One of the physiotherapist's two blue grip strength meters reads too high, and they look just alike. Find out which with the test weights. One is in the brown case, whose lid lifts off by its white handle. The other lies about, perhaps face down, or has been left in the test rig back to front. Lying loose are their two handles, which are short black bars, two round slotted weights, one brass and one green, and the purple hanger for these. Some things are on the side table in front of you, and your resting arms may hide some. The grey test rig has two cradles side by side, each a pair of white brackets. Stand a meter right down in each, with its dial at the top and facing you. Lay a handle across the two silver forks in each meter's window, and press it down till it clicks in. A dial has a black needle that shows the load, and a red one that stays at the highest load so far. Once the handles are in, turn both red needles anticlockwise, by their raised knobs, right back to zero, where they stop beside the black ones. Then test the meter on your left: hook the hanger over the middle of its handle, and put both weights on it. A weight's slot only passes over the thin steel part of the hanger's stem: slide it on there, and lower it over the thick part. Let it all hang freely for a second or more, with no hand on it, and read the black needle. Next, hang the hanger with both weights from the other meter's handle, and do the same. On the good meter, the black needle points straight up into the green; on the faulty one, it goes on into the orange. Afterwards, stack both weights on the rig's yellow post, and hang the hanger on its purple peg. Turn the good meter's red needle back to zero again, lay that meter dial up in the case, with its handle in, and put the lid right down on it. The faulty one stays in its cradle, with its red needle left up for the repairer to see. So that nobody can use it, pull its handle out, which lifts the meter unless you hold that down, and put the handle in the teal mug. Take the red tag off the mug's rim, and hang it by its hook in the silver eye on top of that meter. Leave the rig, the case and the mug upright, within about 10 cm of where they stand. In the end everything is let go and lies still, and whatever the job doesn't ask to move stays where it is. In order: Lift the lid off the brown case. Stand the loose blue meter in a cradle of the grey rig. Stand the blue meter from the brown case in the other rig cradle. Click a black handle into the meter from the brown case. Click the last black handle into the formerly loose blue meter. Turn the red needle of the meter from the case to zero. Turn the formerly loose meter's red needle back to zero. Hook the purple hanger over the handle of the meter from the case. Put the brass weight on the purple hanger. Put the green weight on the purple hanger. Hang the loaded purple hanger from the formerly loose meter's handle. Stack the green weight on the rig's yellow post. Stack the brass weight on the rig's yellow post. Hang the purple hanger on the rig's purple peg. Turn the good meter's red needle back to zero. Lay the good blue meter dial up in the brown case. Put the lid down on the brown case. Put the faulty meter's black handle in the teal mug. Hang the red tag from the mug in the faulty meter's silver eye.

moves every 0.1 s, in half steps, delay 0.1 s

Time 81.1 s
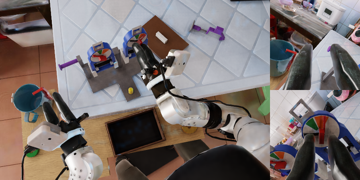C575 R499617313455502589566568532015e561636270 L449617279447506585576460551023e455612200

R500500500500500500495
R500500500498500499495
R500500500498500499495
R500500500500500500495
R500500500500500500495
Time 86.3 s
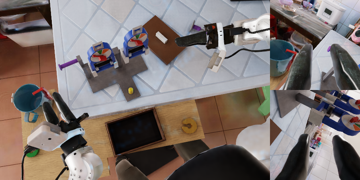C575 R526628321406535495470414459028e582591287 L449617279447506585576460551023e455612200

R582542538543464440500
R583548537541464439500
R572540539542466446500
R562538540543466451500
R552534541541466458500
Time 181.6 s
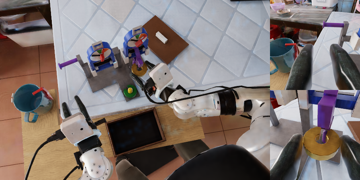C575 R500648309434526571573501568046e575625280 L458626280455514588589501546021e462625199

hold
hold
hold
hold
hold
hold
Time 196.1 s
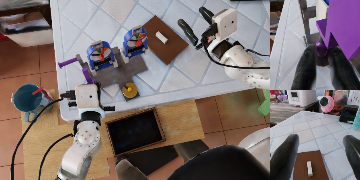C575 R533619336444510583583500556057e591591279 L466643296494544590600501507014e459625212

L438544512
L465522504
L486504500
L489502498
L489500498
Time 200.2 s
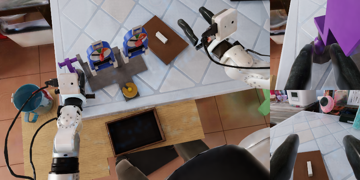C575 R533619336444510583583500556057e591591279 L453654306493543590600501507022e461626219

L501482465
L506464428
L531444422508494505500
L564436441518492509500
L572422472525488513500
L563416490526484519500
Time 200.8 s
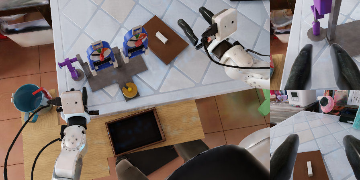C575 R533619336444510583583500556057e591591279 L458648292487540591599506511022e459625208

L564408512528482520500
L564414515524482522500
L561418515523480524500
L562422514522480526500
L562424514522480526500
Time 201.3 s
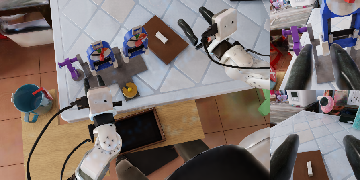C575 R533619336444510583583500556057e591591279 L471627296470517594595516527022e463629217

L559426512519478526500
L537456505510486518500
L514488500501492510500
L498508496497496505500
L503506499
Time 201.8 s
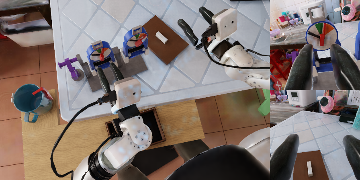C575 R533619336444510583583500556057e591591279 L480615298459502591589524539022e470631231

L504504500
L503504499
L503504499
hold
hold
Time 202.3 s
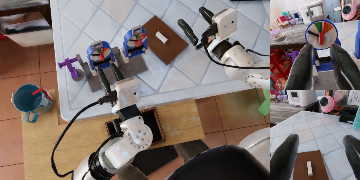C575 R533619336444510583583500556057e591591279 L480615298459502591588525539022e470631231

hold
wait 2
L491502513
L486502526499500502500
L485500531
L487498525
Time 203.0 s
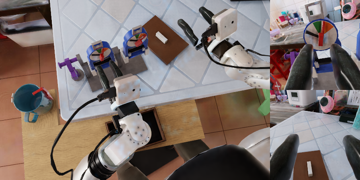C575 R533619336444510583583500556057e591591279 L479616300459503591588526539022e470631232

L490498515
L492496509
L495494504502500501495
L496494502502500501495
L499492502502500501495
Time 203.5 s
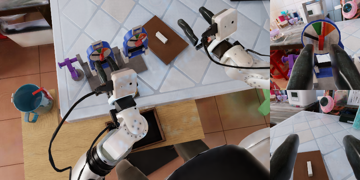C575 R533619336444510583583500556057e591591279 L478617303459504591588526539019e469630233

L499492502502500501495
L499494502502500501495
L500496500503500499495
L498498499501500498495
L498498499500500500495
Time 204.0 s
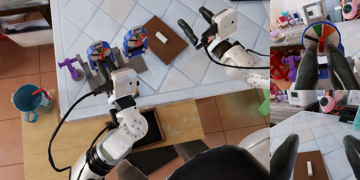C575 R533619336444510583583500556057e591591279 L478616303459503591588526539010e469630233

L500500500500500500495
L500500500500500500495
L500500500500500500495
L500500500500500500495
L500500500515500469508
L500500500529498436500
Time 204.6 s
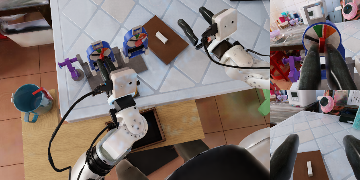C575 R533619336444510583583500556057e591591279 L478616303459503591589524539006e470631232

L500498500541496413500
L497498501543496411500
L494496501543496411500
L494500501543496411500
L496500500544496409500
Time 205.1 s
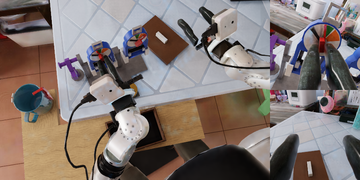C575 R533619336444510583583500556057e591591279 L478616303458503591581457539006e480638228

L498498499544498409500
L498498499532498435500
L500500500519500460500
L502500501508500484500
L504502500503502492500
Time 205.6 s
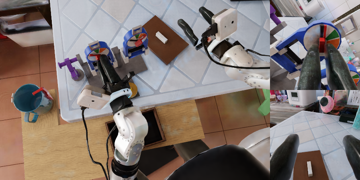C575 R533619336444510583583500556057e591591279 L477615303457502590548416525007e490642227

L508504503499502497517
L509504501499502497517
L511504502499502497511
L513502501
L511502502
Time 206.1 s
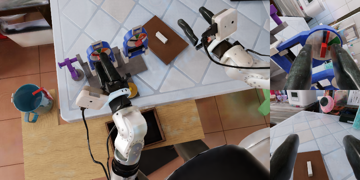C575 R533619336444510583583500556057e591591279 L476615303456502590546414525023e491642227

L509502501
L504502500
hold
hold
hold
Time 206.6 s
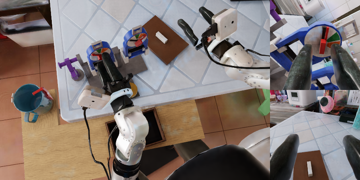C575 R533619336444510583583500556057e591591279 L477616303457503590546414524023e491642227

hold
L507500485
L514500471
L512496474502496527500
L504496486503490554500
L499500497502486572500
L500504500501486577500
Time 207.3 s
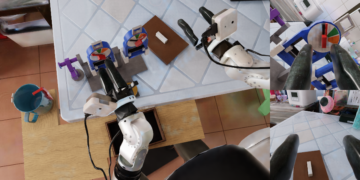C575 R533619336444510583583500556057e591591279 L479617299454495589560424527023e490643223

L502504501501486577540
L501504498501484577540
L501504498502484575534
L501502498501484577515
L500502500502486575505
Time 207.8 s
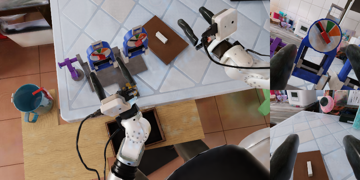C575 R533619336444510583583500556057e591591279 L479619300455469584588468535068e486643220

L502502501502486575500
L500502500502490549500
L498500499501494524500
L495496497503498507500
L494494498
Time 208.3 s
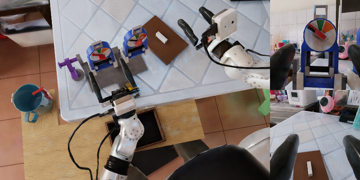C575 R533619336444510583583500556057e591591279 L480620300465453581591502541071e482642221

L494496498
L496496500
L494496498
L496496500
L496496500
hold
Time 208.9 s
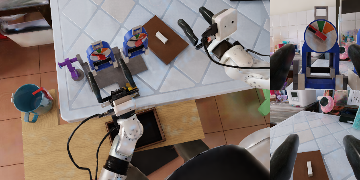C575 R533619336444510583583500556057e591591279 L479619300465452581591503541071e481641221

hold
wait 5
L492488521
L483476541
L481480540
L485496528495500497500
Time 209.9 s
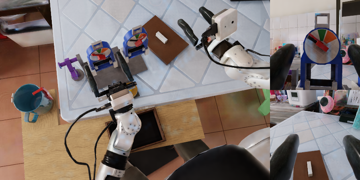C575 R533619336444510583583500556057e591591279 L477615304465450579591502541071e481640224

L490502515
L495502511
L498502506498500499460
L498502503498500499460
L499502502498500499460
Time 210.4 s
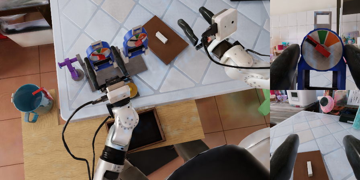C575 R533619336444510583583500556057e591591279 L476614306465452580591502541057e480639227

L499502502500500500460
L499502502500500500460
L499502502500500500460
L499488502
L499472502
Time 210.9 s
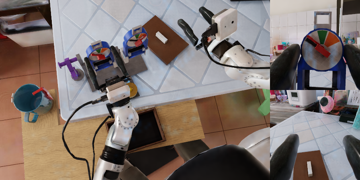C575 R533619336444510583583500556057e591591279 L476614306465452580591502541057e480639227

L500458500
L501448498
L503450499
L501456498
L501468498
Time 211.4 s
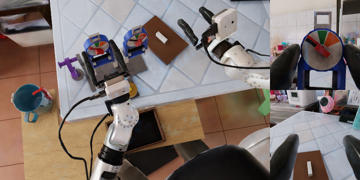C575 R533619336444510583583500556057e591591279 L476608307465453581591502541057e479638228

L501482498
L499490497
L500490496
L500490496
L502490497
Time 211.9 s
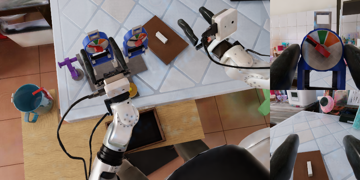C575 R533619336444510583583500556057e591591279 L476605307465454581591502541057e478638229

L501494498
L501494498
L501496498
hold
hold
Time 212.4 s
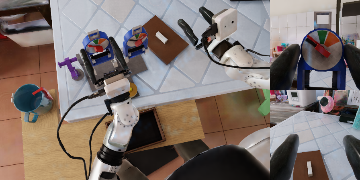C575 R533619336444510583583500556057e591591279 L476605307465453581591502540057e477637228

L505488496483516508490
L510478492467532515490
L525502471453550518490
L541534455446556518490
L550564437442558517490
L555572428442560517490
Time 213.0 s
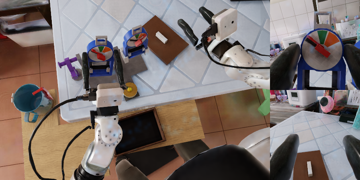C575 R533619336444510583583500556057e591591279 L480606301496475597597523510057e466631218

L557576422443560518490
L555576421443560518490
L555574421443560518490
L550576421442558520490
L549580420440558519490
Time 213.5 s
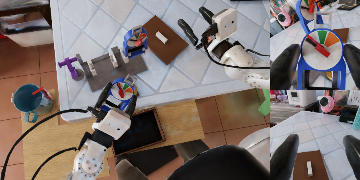C575 R533619336444510583583500556057e591591279 L492623284541521589583532454057e456617203

L545582417439556521490
L542586420438556520490e488472523
L538588422437554521490
L521588440439548521490
L507586459442542520490
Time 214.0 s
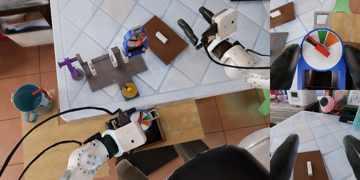C575 R533619336444510583583500556057e591591279 L503637268566559546545517412057e453609206

L492560479460522515490
L488536490476506508490
L487518494489496502490
L490508501496496500490
L492506502
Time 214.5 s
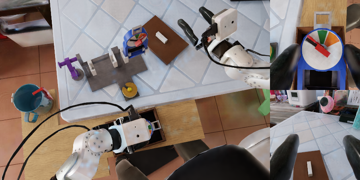C575 R533619336444510583583500556057e591591279 L504646264566571523530502405057e453611214

L492504502496494500490
L494504501
L496502500
hold
hold
